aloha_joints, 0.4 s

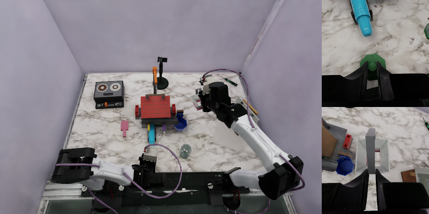R joints 23 72 67 -30 11 -4, 347 -189 243, 80 15 -58, 30 -94 16, 12. L joints -91 81 28 -18 -57 -68, 125 75 40, 84 -20 -51, -21 -98 3, 16. Camera -158 45 954, 56 -2 -83, -2 -100 2
[-1.587, 1.409, 0.495, -0.310, -0.994, -1.194, 0.18, 0.408, 1.258, 1.170, -0.530, 0.186, -0.076, 0.14]

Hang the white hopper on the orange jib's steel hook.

[-1.586, 1.417, 0.468, -0.296, -1.017, -1.195, 0.00, 0.377, 1.209, 1.271, -0.599, 0.028, -0.251, 0.00]
